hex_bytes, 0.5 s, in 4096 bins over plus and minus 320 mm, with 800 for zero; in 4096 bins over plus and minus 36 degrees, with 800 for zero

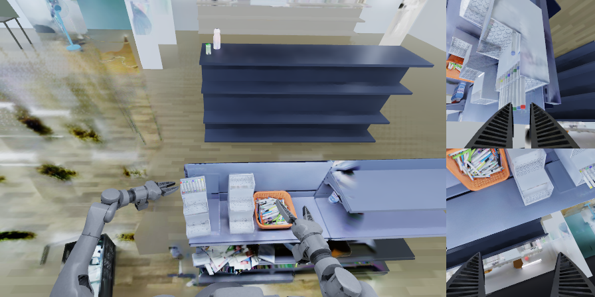R 297 763 421, -7 36 93, -95 -32 5, 119. L -247 937 628, 64 51 58, -68 2 73, 28. Camera 1309, 1 71 70, 100 -2 0

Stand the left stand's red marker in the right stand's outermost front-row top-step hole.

80080080080080080002E8397FF8D88047F3808C43
